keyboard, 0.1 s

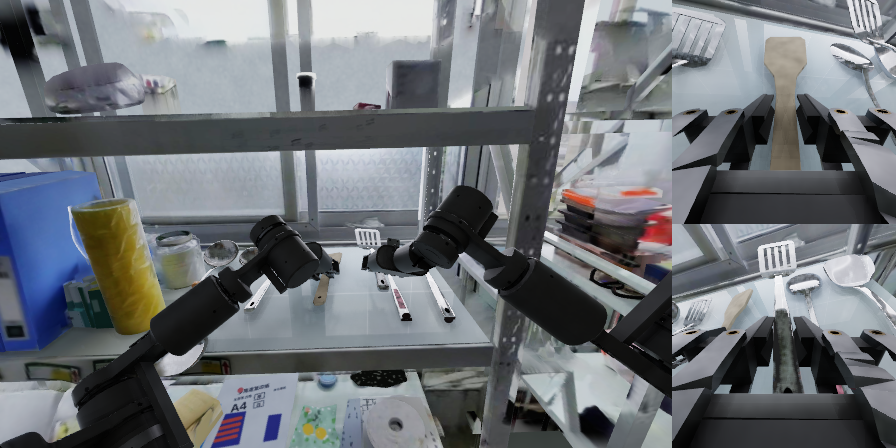R 97 334 638, -9 52 85, 97 22 -3, 20. L -40 369 677, 20 63 75, 98 -21 -8, 25. Base. Camera 403, -1 32 95, 100 2 0

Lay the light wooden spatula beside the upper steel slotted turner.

R> x20 L> f5 w1 x25
